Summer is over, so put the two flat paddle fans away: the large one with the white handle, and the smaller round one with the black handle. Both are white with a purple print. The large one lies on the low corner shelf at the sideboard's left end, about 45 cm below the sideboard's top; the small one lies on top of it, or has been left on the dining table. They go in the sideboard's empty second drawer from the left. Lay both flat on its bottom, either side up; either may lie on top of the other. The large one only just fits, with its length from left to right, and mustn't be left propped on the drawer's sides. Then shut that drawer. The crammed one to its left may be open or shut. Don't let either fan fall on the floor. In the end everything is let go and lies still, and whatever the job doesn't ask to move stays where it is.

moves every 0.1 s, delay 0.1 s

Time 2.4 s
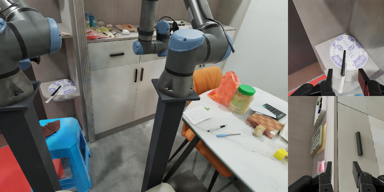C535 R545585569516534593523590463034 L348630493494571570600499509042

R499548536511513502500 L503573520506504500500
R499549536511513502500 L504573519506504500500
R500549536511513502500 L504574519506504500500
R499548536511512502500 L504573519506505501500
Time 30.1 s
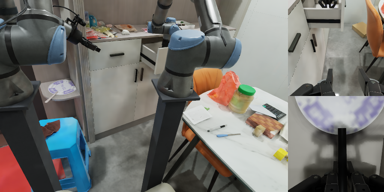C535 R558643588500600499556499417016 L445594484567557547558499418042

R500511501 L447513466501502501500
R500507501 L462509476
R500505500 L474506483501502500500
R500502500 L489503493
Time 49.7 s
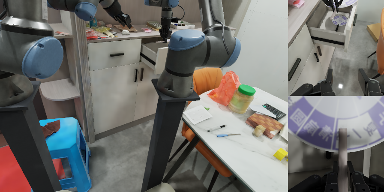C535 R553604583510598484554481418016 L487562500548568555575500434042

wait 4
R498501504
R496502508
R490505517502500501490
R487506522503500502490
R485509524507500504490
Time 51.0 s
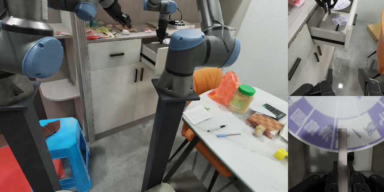C535 R546611593499600500555501416016 L487562500548568555575500434042

R501522501517500510490
R502527498509500506490
R503531496504500503490
R503533496498500499490
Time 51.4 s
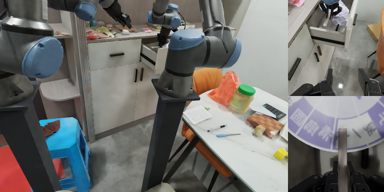C535 R547620593487597519553523419016 L487562500548568555575500434042

R503534497494500496490
R502535499489500493490
R500536501486500491490
R500535501488500492490
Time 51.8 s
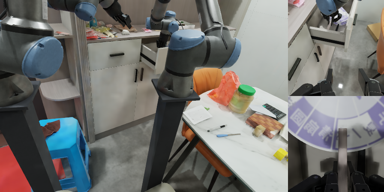C535 R547632592493599510554513417016 L487562500548568555575500434042

R500533501491500494490
R500526500495500497490
R500520500
R500511500
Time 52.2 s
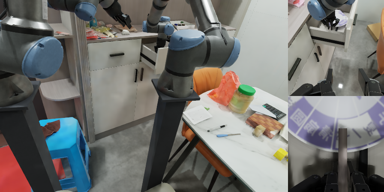C535 R547643593499600499555500416016 L487562500548568555575500434042

R500506500
R500502501
hold
hold
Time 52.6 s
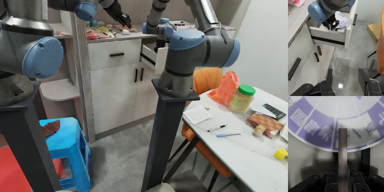C535 R547646592500600499555500416016 L487562500548568555575500434042

hold
hold
R501499501501500500517
R501499500501500500517
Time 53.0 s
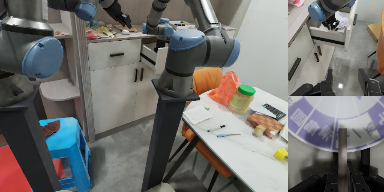C535 R547646593500600499555500416016 L487562500548568555575500434042

R500498500500500500517
R500496500500500500507
R500487501
R500481500
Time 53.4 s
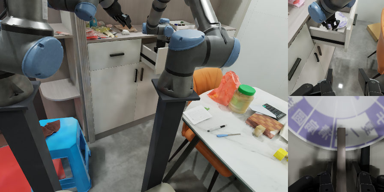C535 R547646592500600499555500416033 L487562500548568555575500434042

R501465499
R502455498
R503440496
R504434495
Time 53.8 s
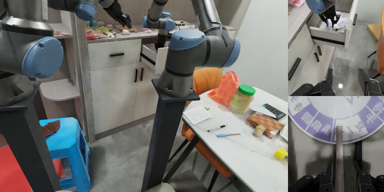C535 R547635592500600499555500416032 L487562500548568555575500434042

R506429494
R507429494
R516434493504500502500
R525439493506500504500
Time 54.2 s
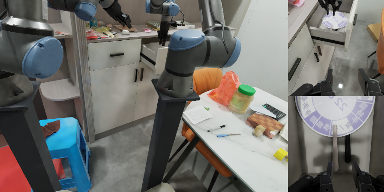C535 R549611590500600499555500416032 L487562500548568555575500434042

R534452494509500506500
R536461495510500506500
R529475496509500505500
R521482497506500504500
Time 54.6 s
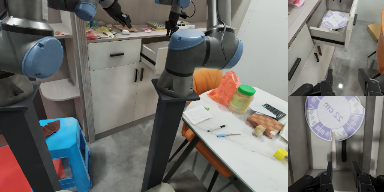C535 R561591588493599510554513417032 L487562500548568555575500434042

R510492498503500502500
R505496499
hold
hold
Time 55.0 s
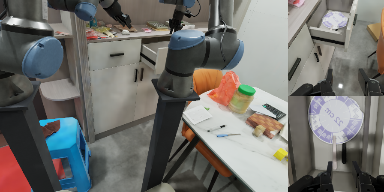C535 R565589587490599514554517418032 L487562500548568555575500434042

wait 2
R505499494503500502500
R509500489505500503500
R523501474511500508500
R532501464516500511500
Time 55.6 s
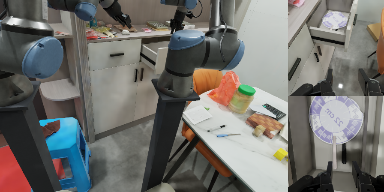C535 R568589584487597519553523419032 L487562500548568555575500434042

R541505453522500514500
R540509451525500515500
R534524459524500515500
R526535468521500514500
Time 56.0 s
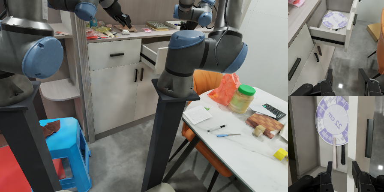C535 R581591569471585544547553429032 L487562500548568555575500434042

R512549485514500510500
R504553493509500507500
R496547504504500503500
R496538507
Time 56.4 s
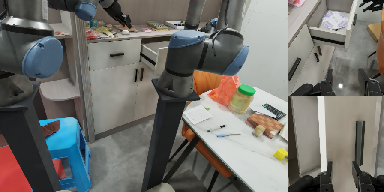C535 R586605563462572558540569440032 L487562500548568555575500434042

R494522510
R494514509
R493505510
R493503511
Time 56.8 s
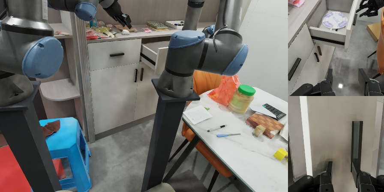C535 R584614567461571559539571441032 L487562500548568555575500434042

R490501514
R488502516
R485502522
R483502525
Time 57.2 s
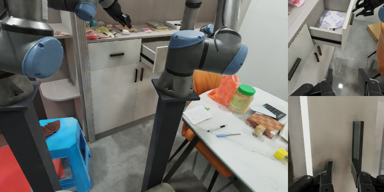C535 R580614572461571559539571441032 L487562500548568555575500434042

R480502530
R478502532
R477502535
R477502535
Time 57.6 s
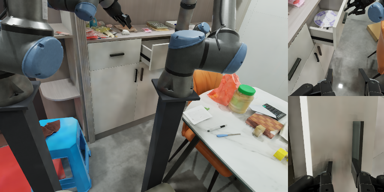C535 R573614583461571559539571441032 L487562500548568555575500434042

R476502536
R476503536
R476503536
R477503534
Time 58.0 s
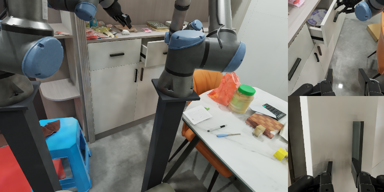C535 R564614597461571559539571441032 L487562500548568555575500434042

R480502530
R482502527
R485503522
R487503519
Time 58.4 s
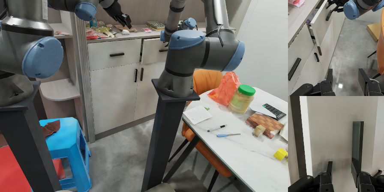C535 R557614608461571559539571441032 L487562500548568555575500434042

R490503514
R491502512
R494502509
R495503507
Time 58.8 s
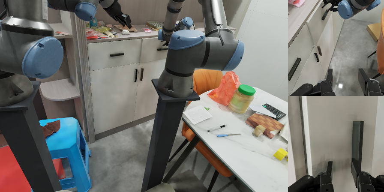C535 R553614613461571559539571441032 L487562500548568555575500434042

R497503504
R498503502
R499502501
R499503500
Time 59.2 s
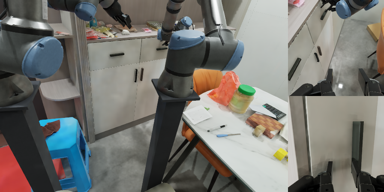C535 R552614615461571559539571441032 L487562500548568555575500434042

R499503500
R499503499
R499503499
R500501500
R502498496500500500528
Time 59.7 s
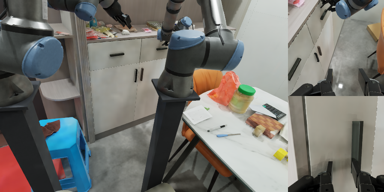C535 R552615615461571559539571441032 L487562500548568555575500434042

R505494493500500500528
R510483484500500500526
R515473480500500500513
R519466472
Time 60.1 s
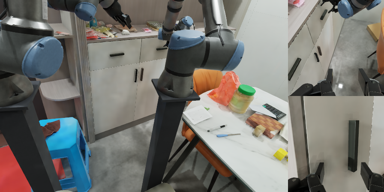C535 R554612611461571559539570441060 L487562500548568555575500434042

R521464470
R520465470
R519468473
R514477480
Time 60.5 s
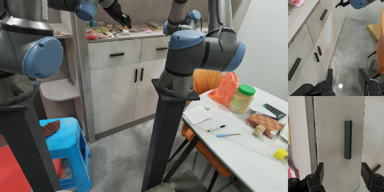C535 R561600600461571559539570440060 L487562500548568555575500434042

R510483487
R504491494
R502495498
R500498500
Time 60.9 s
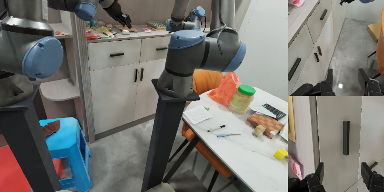C535 R564596596461571559539570440060 L487562500548568555575500434042

R500498500
R501498500
R501498500
hold
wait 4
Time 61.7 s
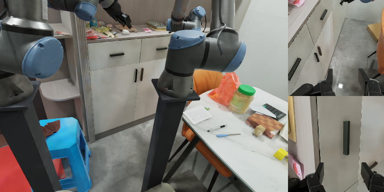C535 R564595596461571559539571441060 L487562500548568555575500434042

hold
hold
hold
hold
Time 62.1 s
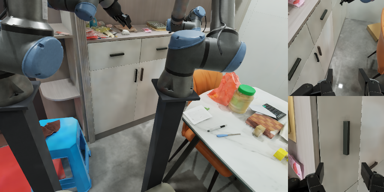C535 R565595596461571559539571441060 L487562500548568555575500434042

hold
hold
hold
hold
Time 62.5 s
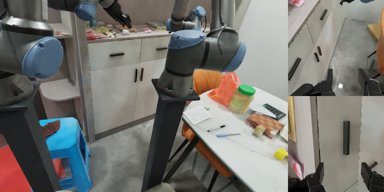C535 R565595596461571559539571441060 L487562500548568555575500434042

hold
hold
hold
hold
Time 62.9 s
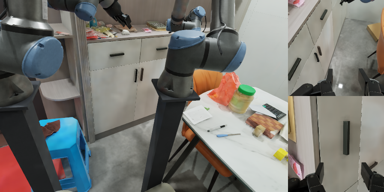C535 R565595596461571559539571441060 L487562500548568555575500434042

done
